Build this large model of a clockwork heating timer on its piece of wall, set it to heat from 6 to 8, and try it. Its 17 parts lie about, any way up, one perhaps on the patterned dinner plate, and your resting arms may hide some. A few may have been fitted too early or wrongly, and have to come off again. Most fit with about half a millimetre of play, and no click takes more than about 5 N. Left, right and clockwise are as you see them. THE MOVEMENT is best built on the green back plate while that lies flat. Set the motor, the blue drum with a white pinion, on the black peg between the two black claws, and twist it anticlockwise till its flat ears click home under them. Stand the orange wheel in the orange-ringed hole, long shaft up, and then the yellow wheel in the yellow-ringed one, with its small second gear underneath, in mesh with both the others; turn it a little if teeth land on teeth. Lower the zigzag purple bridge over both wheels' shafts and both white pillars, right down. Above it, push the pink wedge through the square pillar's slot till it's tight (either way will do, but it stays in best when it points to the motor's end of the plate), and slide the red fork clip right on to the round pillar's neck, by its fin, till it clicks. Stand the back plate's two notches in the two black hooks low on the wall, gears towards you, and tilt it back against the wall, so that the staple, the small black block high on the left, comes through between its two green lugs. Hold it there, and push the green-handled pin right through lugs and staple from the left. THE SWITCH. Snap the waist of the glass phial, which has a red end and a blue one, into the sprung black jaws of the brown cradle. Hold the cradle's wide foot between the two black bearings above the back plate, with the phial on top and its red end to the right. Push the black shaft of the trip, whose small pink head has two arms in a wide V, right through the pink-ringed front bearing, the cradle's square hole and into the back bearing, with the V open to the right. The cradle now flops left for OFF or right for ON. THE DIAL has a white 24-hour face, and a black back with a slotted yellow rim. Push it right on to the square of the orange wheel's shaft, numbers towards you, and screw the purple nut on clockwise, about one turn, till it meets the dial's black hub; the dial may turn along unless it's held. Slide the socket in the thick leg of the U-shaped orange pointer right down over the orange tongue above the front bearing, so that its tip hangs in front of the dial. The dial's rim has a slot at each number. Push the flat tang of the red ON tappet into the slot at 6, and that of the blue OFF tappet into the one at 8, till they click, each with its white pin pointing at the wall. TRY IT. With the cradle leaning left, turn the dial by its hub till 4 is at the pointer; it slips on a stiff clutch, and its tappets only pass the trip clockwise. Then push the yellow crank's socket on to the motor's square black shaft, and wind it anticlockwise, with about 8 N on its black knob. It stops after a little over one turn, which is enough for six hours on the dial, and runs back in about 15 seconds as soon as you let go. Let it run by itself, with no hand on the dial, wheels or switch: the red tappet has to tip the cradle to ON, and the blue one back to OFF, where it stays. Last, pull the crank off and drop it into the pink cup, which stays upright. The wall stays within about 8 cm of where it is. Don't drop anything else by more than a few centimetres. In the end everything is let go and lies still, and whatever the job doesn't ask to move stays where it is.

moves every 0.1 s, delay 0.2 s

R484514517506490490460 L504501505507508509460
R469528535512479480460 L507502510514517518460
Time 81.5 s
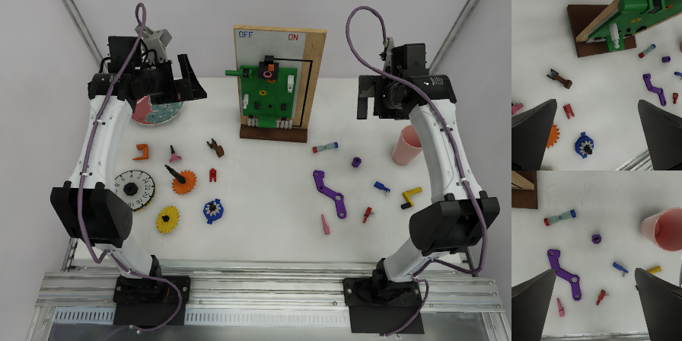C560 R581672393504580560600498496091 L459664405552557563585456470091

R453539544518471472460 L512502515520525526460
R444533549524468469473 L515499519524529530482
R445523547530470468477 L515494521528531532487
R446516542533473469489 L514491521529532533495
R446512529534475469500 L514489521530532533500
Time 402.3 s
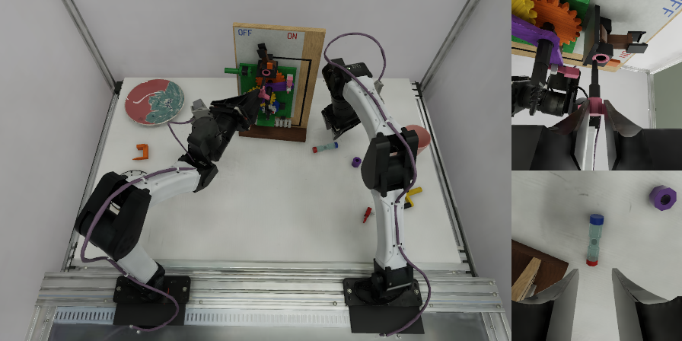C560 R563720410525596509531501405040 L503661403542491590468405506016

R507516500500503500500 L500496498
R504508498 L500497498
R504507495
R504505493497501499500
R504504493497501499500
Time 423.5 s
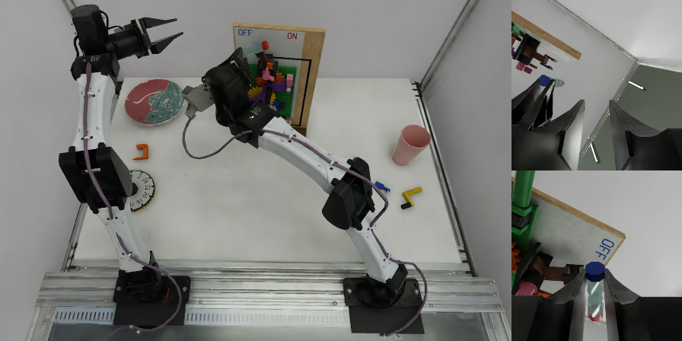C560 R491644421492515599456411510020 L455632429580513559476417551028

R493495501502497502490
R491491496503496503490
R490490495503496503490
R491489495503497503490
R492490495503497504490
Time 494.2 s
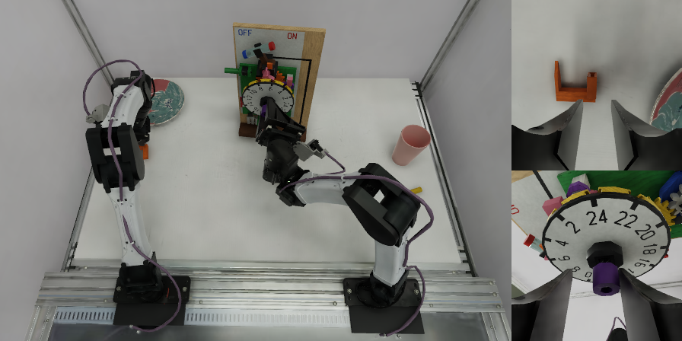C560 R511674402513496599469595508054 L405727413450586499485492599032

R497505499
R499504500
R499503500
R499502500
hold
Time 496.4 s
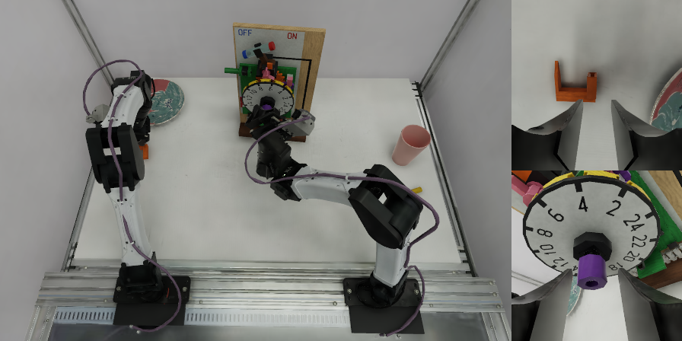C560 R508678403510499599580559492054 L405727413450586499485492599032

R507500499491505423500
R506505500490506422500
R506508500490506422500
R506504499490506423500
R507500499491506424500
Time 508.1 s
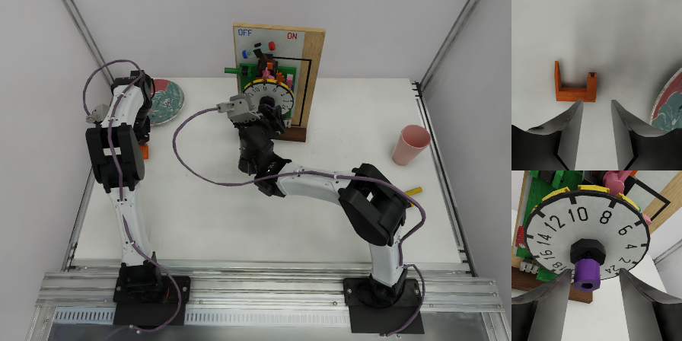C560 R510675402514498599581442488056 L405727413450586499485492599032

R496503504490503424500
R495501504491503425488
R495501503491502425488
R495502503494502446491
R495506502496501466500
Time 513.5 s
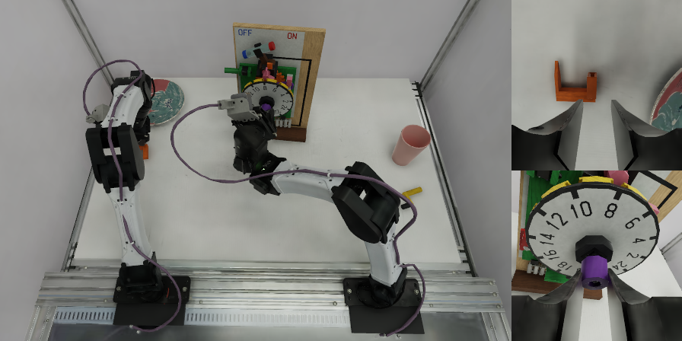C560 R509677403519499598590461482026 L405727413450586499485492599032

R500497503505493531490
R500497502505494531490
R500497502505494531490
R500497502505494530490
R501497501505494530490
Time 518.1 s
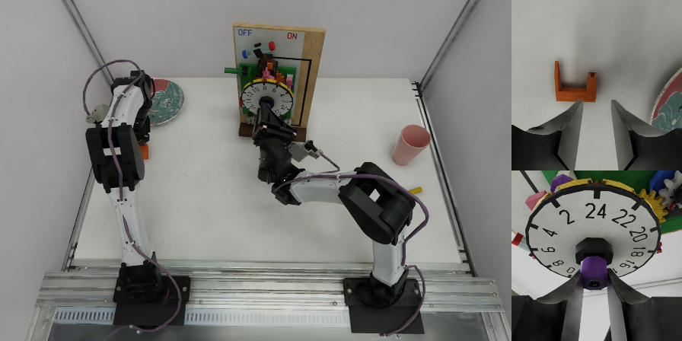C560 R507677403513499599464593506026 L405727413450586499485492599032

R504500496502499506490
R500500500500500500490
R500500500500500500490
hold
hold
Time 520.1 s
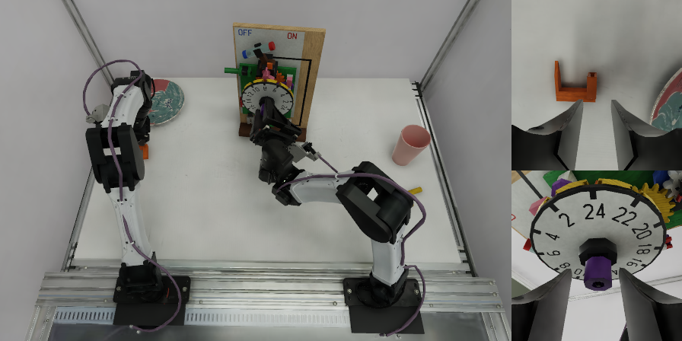C560 R508676403512497599456590508056 L405727413450586499485492599032

hold
R500499500498500479500
R499499500495501459500
R499499500493501442500
R500495499492502433500
R501489498492502429500
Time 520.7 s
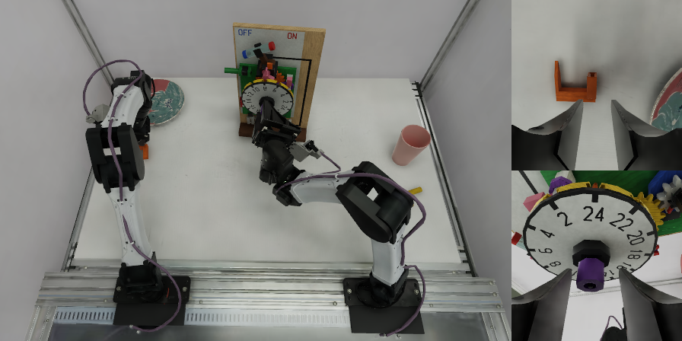C560 R508679404512498599476597505056 L405727413450586499485492599032

R501485499492502427500
R500485500491502425500
R500485499491502425500
R502485498491503425500
R502486496491502425500
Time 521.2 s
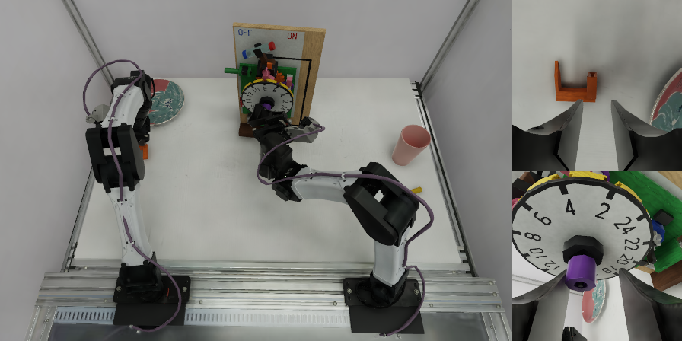C560 R508680405511499599556583494056 L405727413450586499485492599032

R501488494491503424500
R501492494491503423500
R500497495490504423500
R500501495490505422500
R501500495490505422500
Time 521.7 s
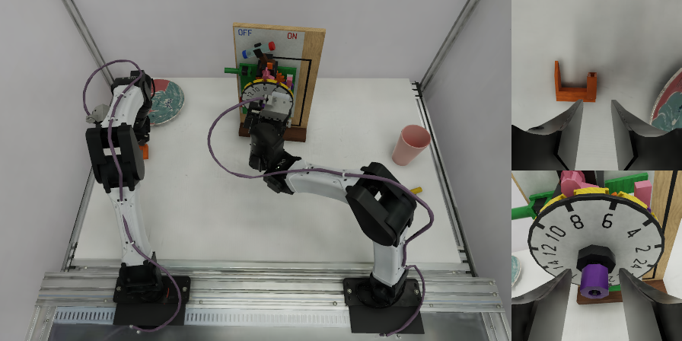C560 R509676405511499599599510489056 L405727413450586499485492599032

R501496495490505423500
R501491495491504425500
R501487495492504426500
R500486494493504427500
R498486495493504428500
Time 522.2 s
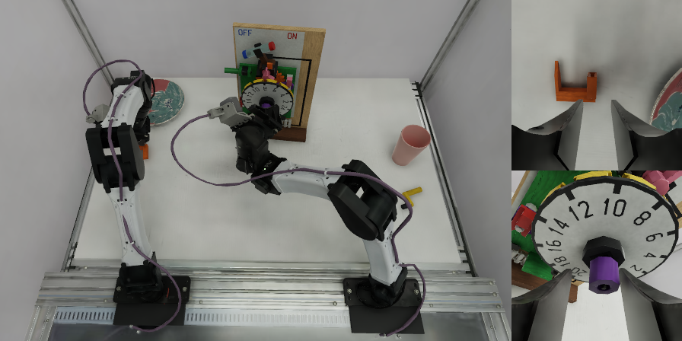C560 R509680405513501599558419493056 L405727413450586499485492599032

R497485495494504428488
R496484494494503429488
R496485494496502449491
R496491494497502468500
R496494494499501485500
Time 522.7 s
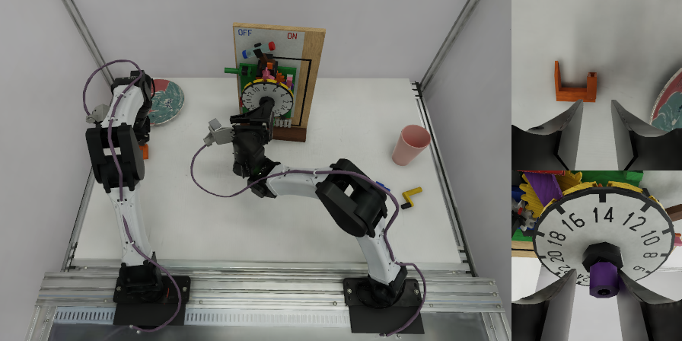C560 R510678405514499599476403502044 L405727413450586499485492599032

R496496494501501494500
R497498495
R497499495
R497501495
R498501496
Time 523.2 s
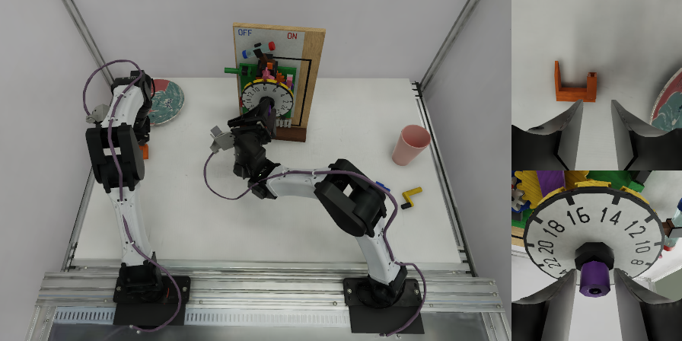C560 R509676405514497599462407503044 L405727413450586499485492599032

R499501497
hold
hold
hold
hold
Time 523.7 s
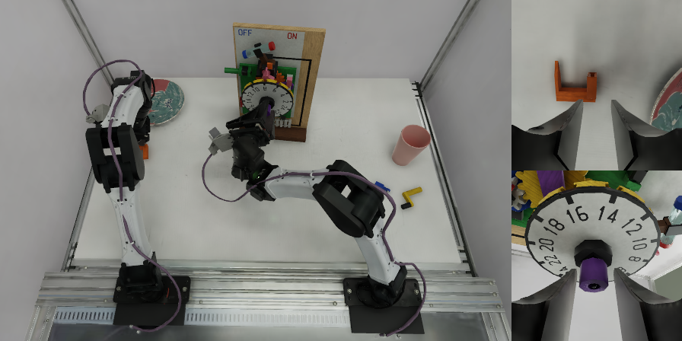C560 R509676404515497599463407503044 L405727413450586499485492599032

hold
R500501501499500501460
R500500501499500501460
R500500501499500501469
R500500501499500500473
R500500501499500499473
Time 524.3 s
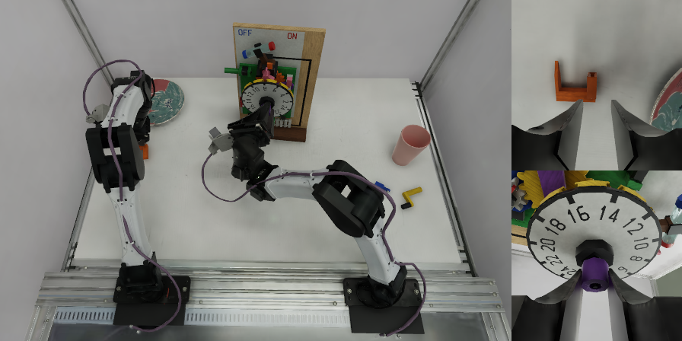C560 R509676404515497599464407503027 L405727413450586499485493599032

R500500501499500499473
R500499501500500507490
R500500503501499515490
R500500505502499522490
R501500506503499525490
R501500507503499527490
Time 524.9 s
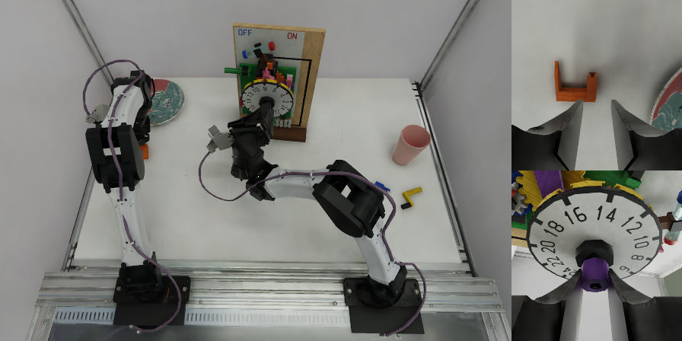C560 R509676404515497599472404502027 L405727413450586499485493599032

R500500506503498527490
R499500505503497528490
R499500505503497528490
R499500505503497528490
R499499506503497528490
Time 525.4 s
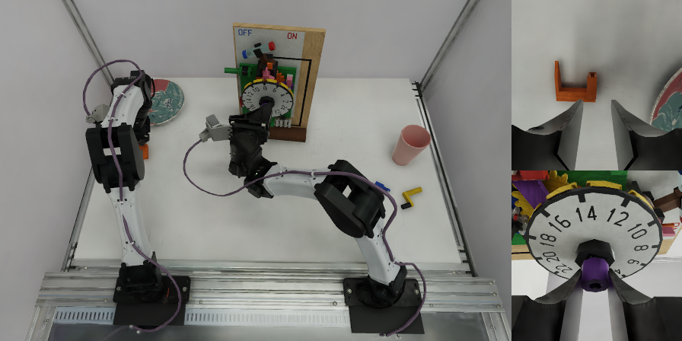C560 R509677404517497599504400497027 L405727413450586499485493599032

R499499507503496528490
R499499509503496529490
R500499510503496529490
R500499512503496529490
R500498513503496529490
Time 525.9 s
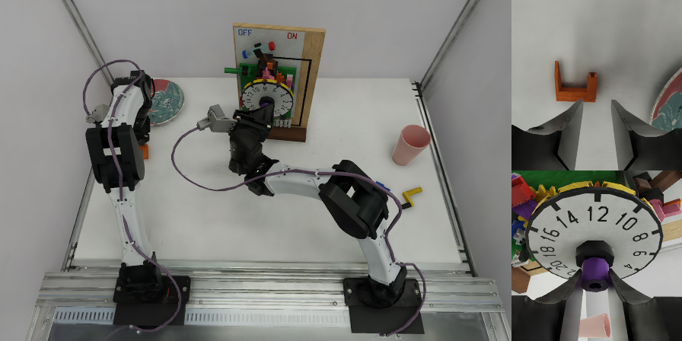C560 R509677404517498598537408492027 L405727413450586499485493599032

R500498513503496529490
R500499512504495529490
R500499512504495529490
R500499512504495529490
R500499511504495529490
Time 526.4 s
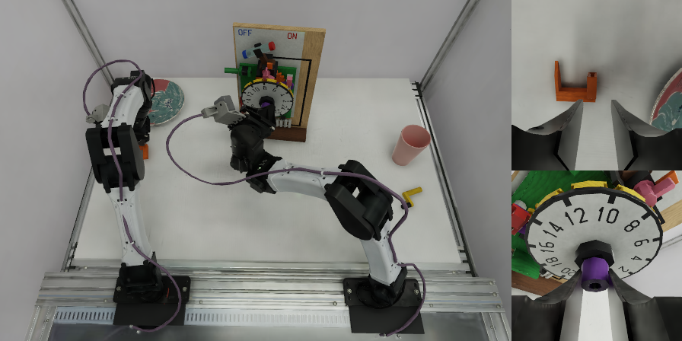C560 R509677404518499598566426487027 L405727413450586499485493599032

R500499510504494530490
R500499509505494530490
R500499509505493530490
R500498508505493530490
R500498508505494530490
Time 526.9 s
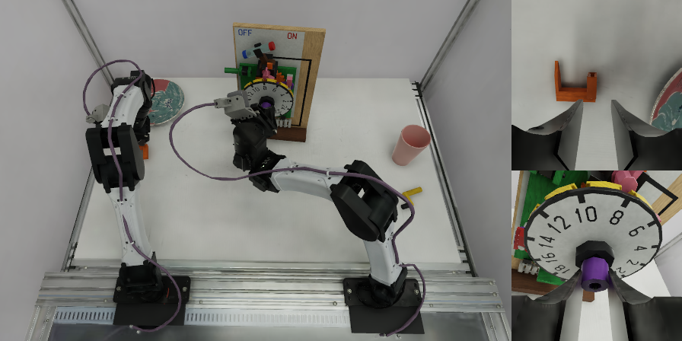C560 R509677404518500598587453484027 L405727413450586499485493599032

R500498508505494530490
R500498508505495530490
R500498507505494529490
R500498507505494529490
R500498507505494529490
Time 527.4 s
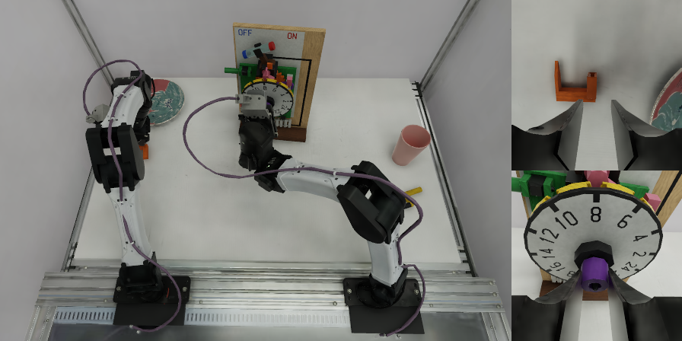C560 R509677405517500599598487483027 L405727413450586499485493599032

R500498506505495530490
R501498506505495530490
R501498505505495529490
R501498505505495529490
R501498504504495528490
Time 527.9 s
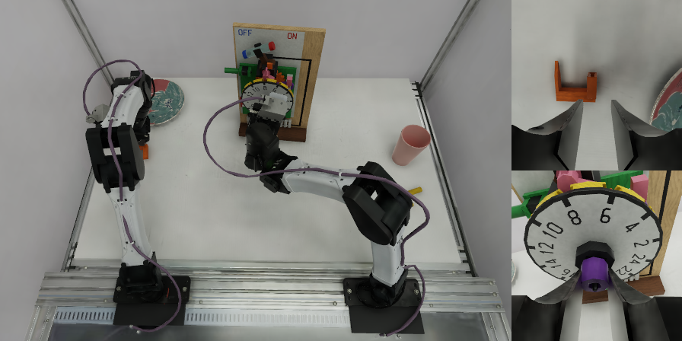C560 R509677405516500599595526485027 L405727413450586499485493599032

R501498504504495528490
R501498504504495528490
R501498504505496528490
R501498503505496528490
R502498503504496528490
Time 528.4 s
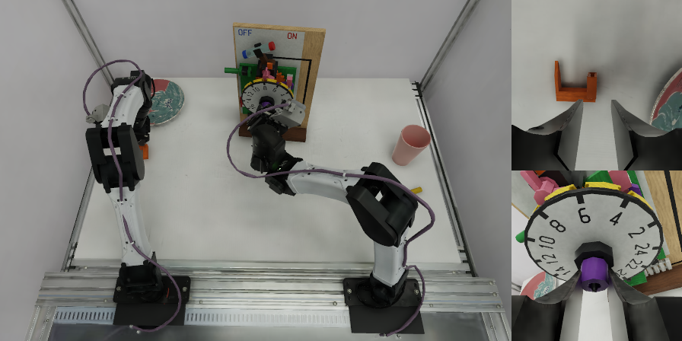C560 R508677405515499599581558488027 L405727413450586499485493599032

R502498502504496527490
R502498502504496527490
R502498502504496527490
R502498502504496527490
R502498501504496527490
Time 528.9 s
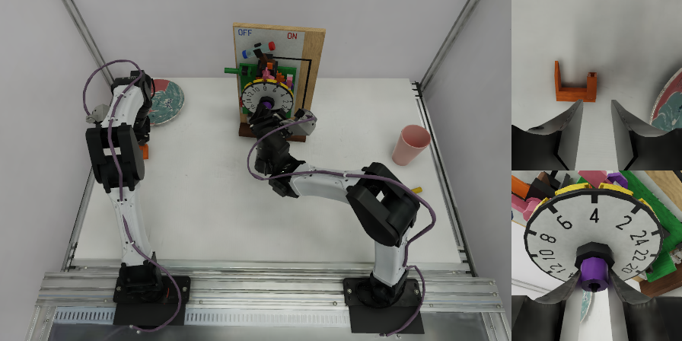C560 R508677405514499599558581492027 L405727413450586499485493599032

R502498501504496527490
R502498501504496527490
R502499501504497527490
R503499501505497527490
R503499502505497527490
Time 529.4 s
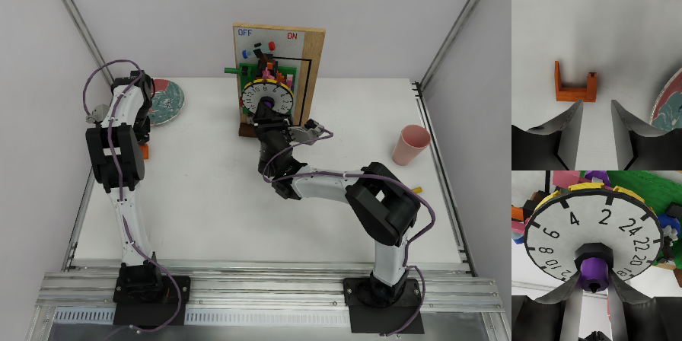C560 R508677405513499599524597498027 L405727413450586499485493599032

R503499503505498528490
R502499505505498528490
R503499505505499529490
R503499505505499529490
R504499504505499528490
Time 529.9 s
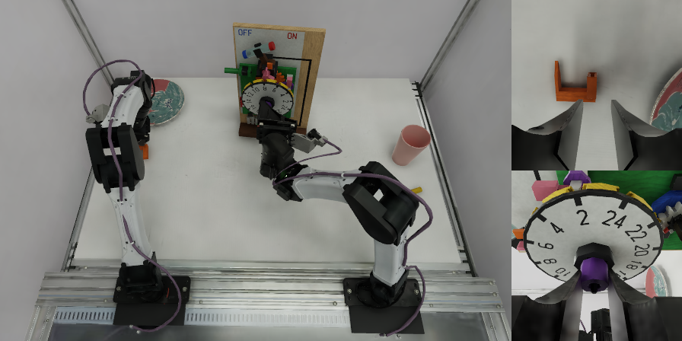C560 R508677405512499599494600502027 L405727413450586499485493599032

R503500503505498528490
R503500503504499521490
R503500502504499513490
R503500501503499506490
R502500500502499503490
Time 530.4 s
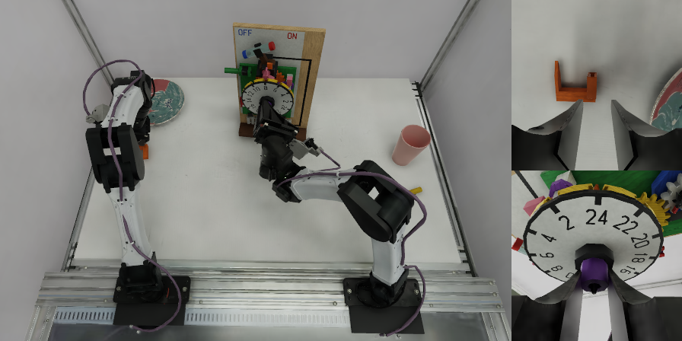C560 R508677406512498599463593506027 L405727413450586499485493599032

R500500500500500500490
hold
hold
hold
R502500502
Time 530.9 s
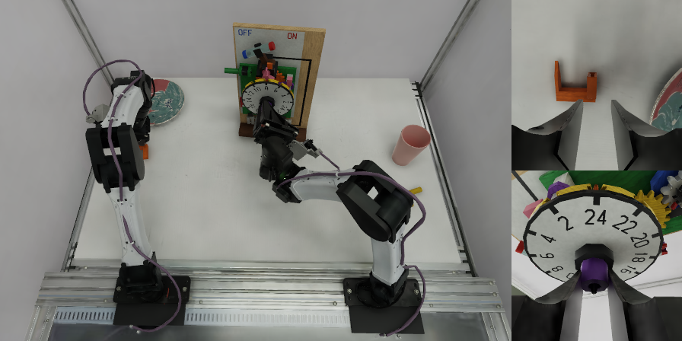C560 R508677405512498599460591506027 L405727413450586499485493599032

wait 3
R499500500500500499529
R499500499500500499529
R499500499500500499527
hold
R500498499
R500498500
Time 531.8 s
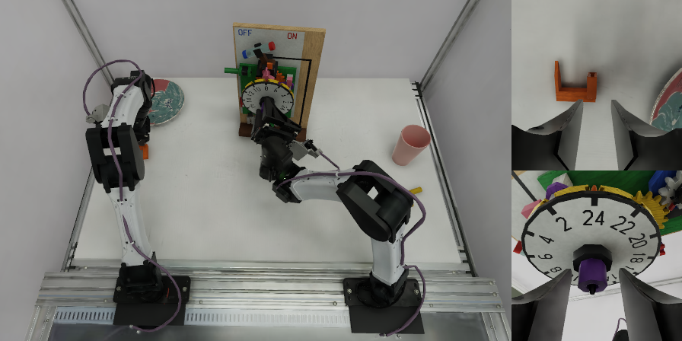C560 R508677406512499599461592506056 L405727413450586499485493599032

R501498500
R501498500
R501498500
R500498499
R500498499
R500498499
R501498500
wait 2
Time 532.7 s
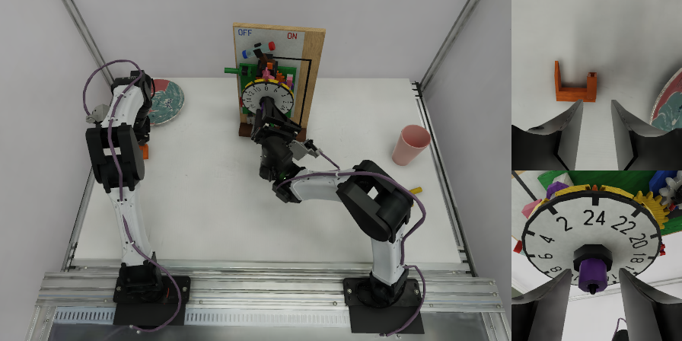C560 R508677405512499599461592506056 L405727413450586499485493599032

R502500502500500502500
R503500505501500503500
R502500505501500503500
R503501507501499504500
R504503509500499505500
R503503509500499505500
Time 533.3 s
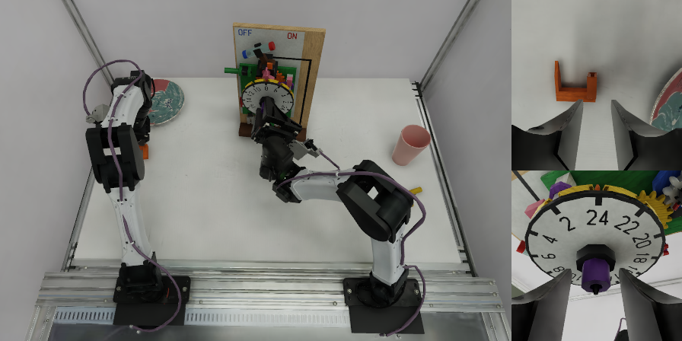C560 R508676406512498599460592507056 L405727413450586499485493599032

R500503507500499504500
R497503504500498503500
R496502503
R497500503
R497500503
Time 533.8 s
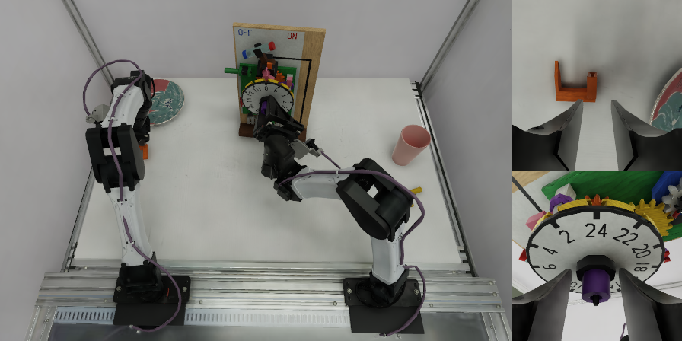C560 R510677407513498599458591508056 L405727413450586499485493599032

R497500503
R498499503
R499498502
R500497501
hold
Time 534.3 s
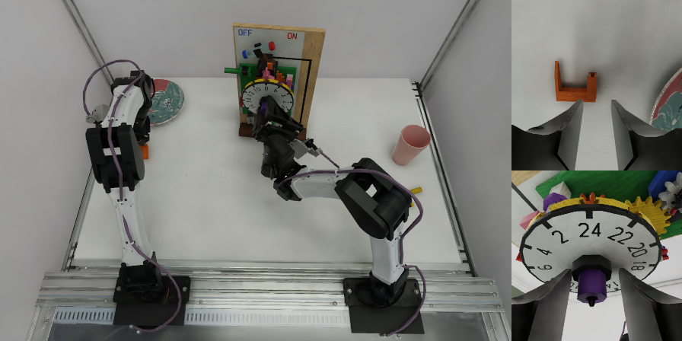C560 R509678408512498599456590507056 L405727413450586499485493599032

hold
hold
R500500500500501499464
R501500500500501499464
R501500500500501499475
R501500500499501499481
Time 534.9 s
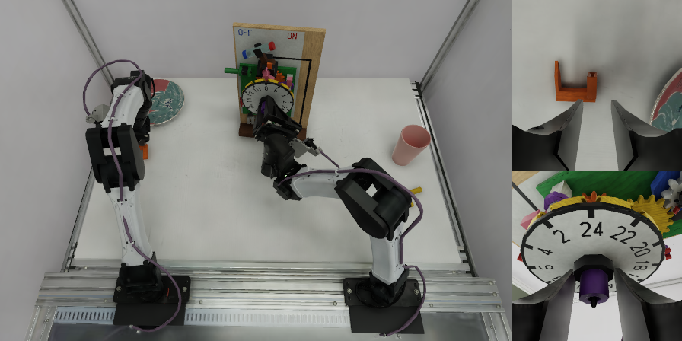C560 R509677408511498599456589507040 L405727413450586499485493599032

R501500500500501499481
R501501500499501499481
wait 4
R500500499499500492490
R500500499498500484490
R500500499497501477490
R500500499496501472490
R501500499495501470490
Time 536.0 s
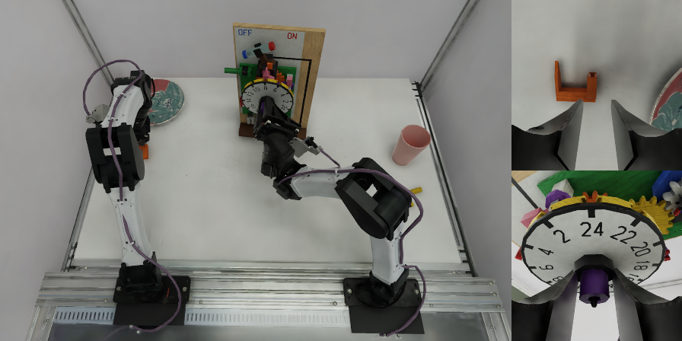C560 R509677408512498599461592507040 L405727413450586499485493599032

R501500500495501468490
R501500500495501467490
R501500500495501467490
R501500500495501467490
R501500499495500466490
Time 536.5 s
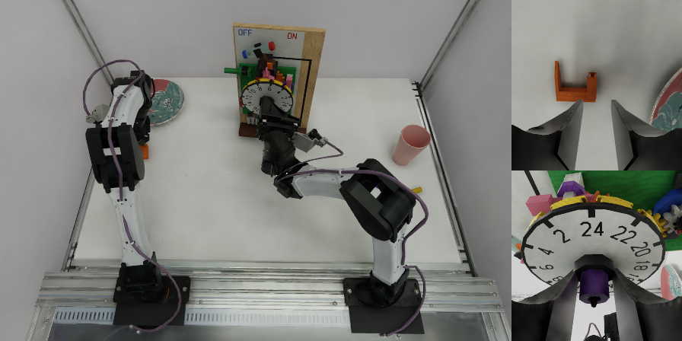C560 R509677408513498599493600503040 L405727413450586499485493599032

R501500499495500466490
R501499499495500466490
R500499499495500466490
R500499499495500466490
R500499499495500467490
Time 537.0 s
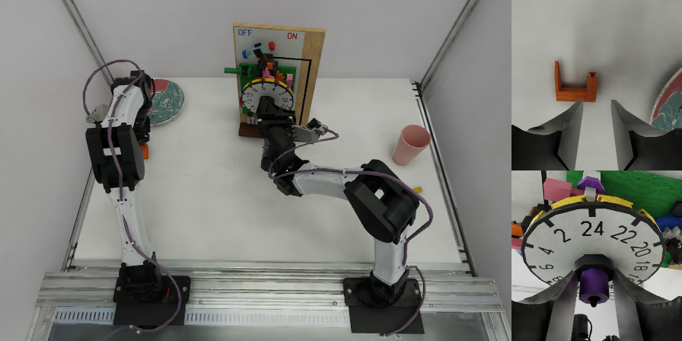C560 R509677408513498599523597499040 L405727413450586499485493599032

R501499499495500467490
R500499499495500467490
R500499499495500467490
R500499499495500467490
R500499499495500467490
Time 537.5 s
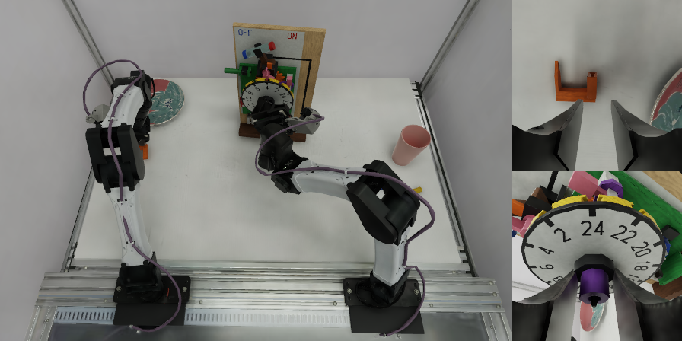C560 R509676408514499599557582493040 L405727413450586499485493599032

R500499499496499475490
R500499499498499484490
R500500499499499491490
R500500499500499494490
R500500499500499496490
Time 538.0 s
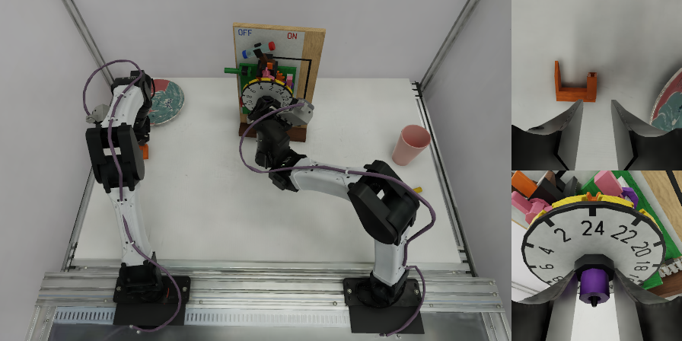C560 R509676408514499599575565490040 L405727413450586499485493599032

R500499499500499497490
hold
hold
hold
hold
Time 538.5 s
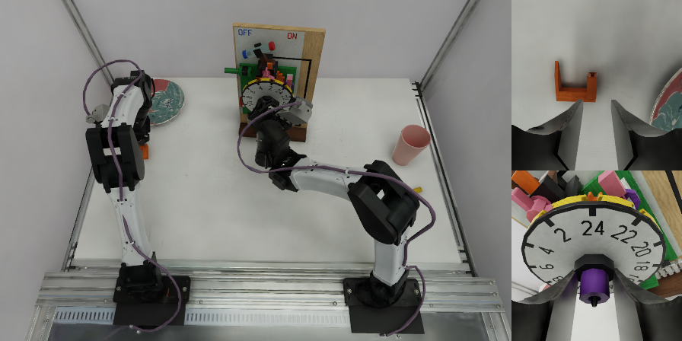C560 R509676408513499599578562490040 L405727413450586499485493599032

hold
R500500499500500502514
R499500499500500504511
R499500499500500504510
R499499499500500504500
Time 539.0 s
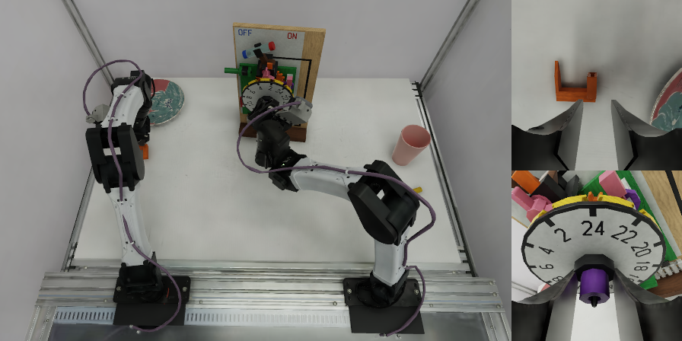C560 R510676408513499599578561490045 L405727413450586499485493599032

R500499499500500504500
R500499499500500504500
R500498499500500504500
R500498500501500503500
R500497500
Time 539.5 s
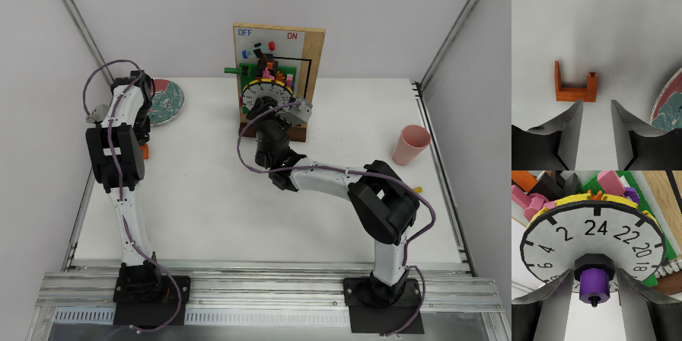C560 R509677408513500599578562490051 L405727413450586499485493599032

R500497500
R500497500
R501497500
R501498500
R501498500
R500498499
hold
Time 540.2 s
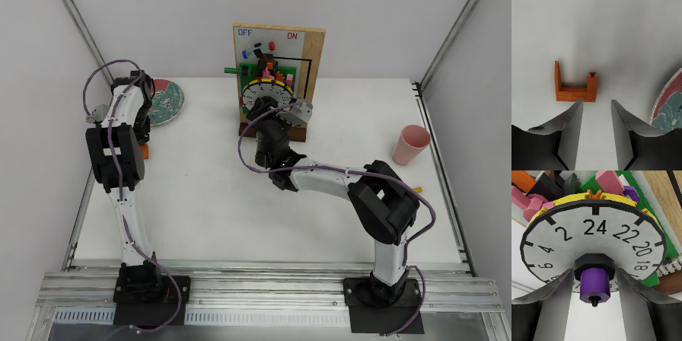C560 R509677408513500599576564490051 L405727413450586499485493599032

hold
hold
hold
R501501498498501489491
R500501496497501480491
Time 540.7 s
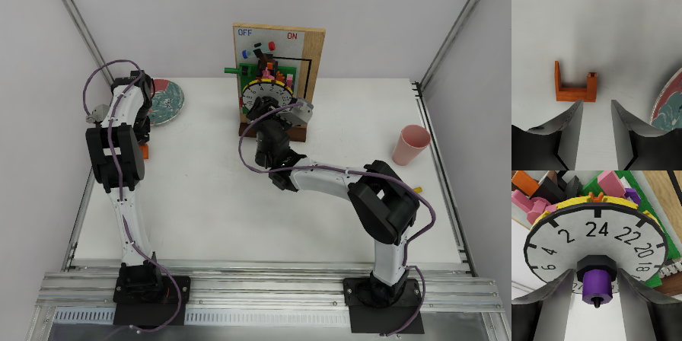C560 R509676408513499599576565490051 L405727413450586499485493599032

R500500495496502471494
R499499494495502466500
R498499493494502463500
R498500493494503461500
R498501494495503470500
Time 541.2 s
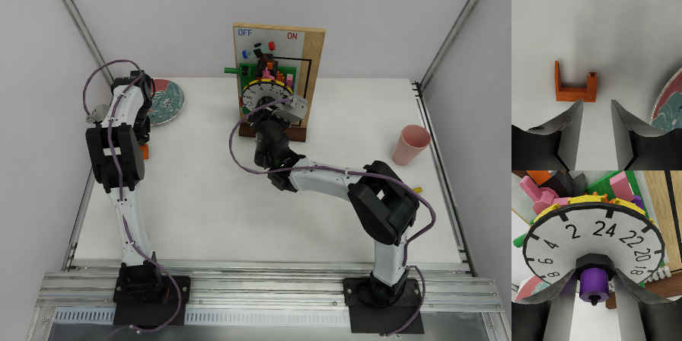C560 R510676407513498599590543489043 L405727413450586499485493599032

R497503496496503479500
R498504498497502487500
R498504500498502492500
R496504501498502495500
R496504501498501496500
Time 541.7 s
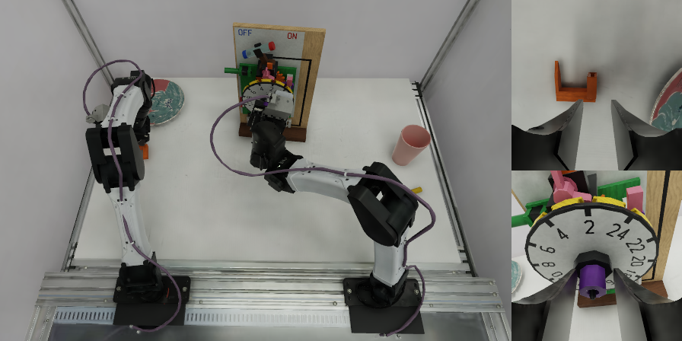C560 R510675406513498599597521487043 L405727413450586499485493599032

R495504501498501497500
R495508500
R497510501
R498510501
R499505501
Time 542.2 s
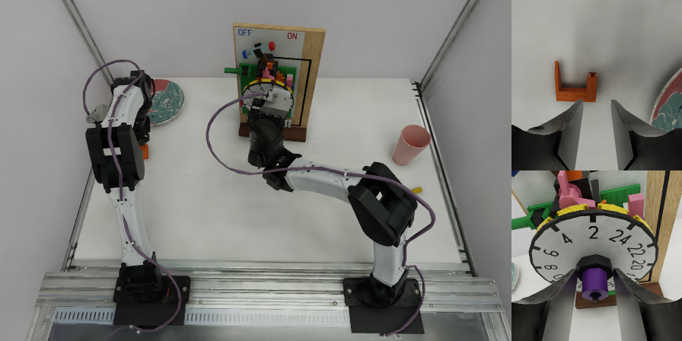C560 R509675406515499599597518486043 L405727413450586499485493599032

hold
R500498500
R500498500
R500498500
R500498500
R500498500
R500498500
R500498500
R500498500
R500498500
R500498500
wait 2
R500498500
R500498500501500501460
R500498500501500501460
